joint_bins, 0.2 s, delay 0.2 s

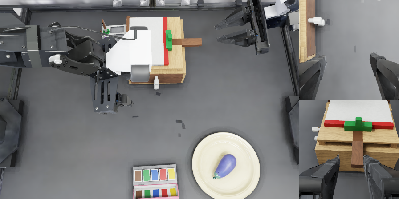R joints -66 2 50 -84 -62 40, 225 -166 155, -3 95 -31, 100 3 0, 29. L joints 11 -3 21 -6 48 13, 67 57 182, 1 -43 -90, -100 -3 0, 54. Camera -116 8 679, 30 1 -95, -1 -100 -1

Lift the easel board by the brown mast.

129 128 129 130 129 126 123 134 140 115 125 130 135 191
